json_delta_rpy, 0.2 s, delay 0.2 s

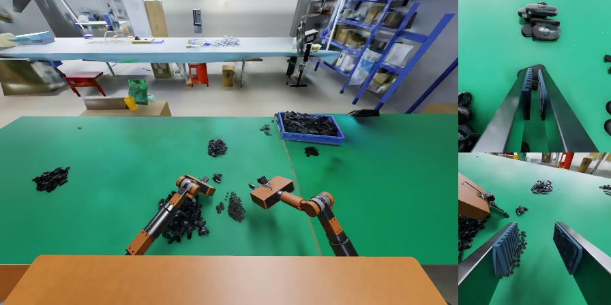R 464 -127 201, 68 45 -58, 55 -84 0, 41. L 543 125 35, 44 -24 -86, -48 -87 0, 7. Base. Camera 60 -1 835, 69 0 -72, 0 -100 0

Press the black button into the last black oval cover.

{"right": {"grip": 0.45}, "left": {"position": {"x": 3.3, "y": -0.9, "z": -2.6}, "grip": 0.03}}
